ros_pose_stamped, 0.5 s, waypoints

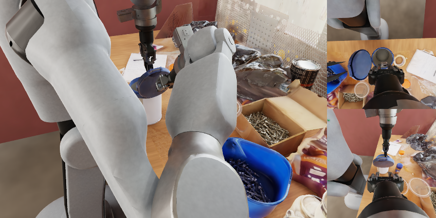R 262 -23 233, -7 70 -71, 100 10 0, 41. L 265 147 197, 2 -1 -100, 1 100 -1, 30. Camera 27 -646 653, 28 75 -60, 94 -35 0
right_pose: {position: {x: 0.2619, y: -0.0230, z: 0.2329}, orientation: {x: -0.622, y: -0.685, z: -0.256, w: 0.282}}
right_gripper: {position: 0.0411}
left_pose: {position: {x: 0.2654, y: 0.1474, z: 0.1971}, orientation: {x: 0.004, y: 1.000, z: -0.004, w: 0.012}}
left_gripper: {position: 0.0295}

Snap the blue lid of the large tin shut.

right_pose: {position: {x: 0.2619, y: -0.0002, z: 0.2441}, orientation: {x: -0.622, y: -0.684, z: -0.255, w: 0.283}}
right_gripper: {position: 0.0401}
left_pose: {position: {x: 0.3581, y: 0.1961, z: 0.1860}, orientation: {x: 0.208, y: 0.975, z: -0.028, w: 0.073}}
left_gripper: {position: 0.0129}
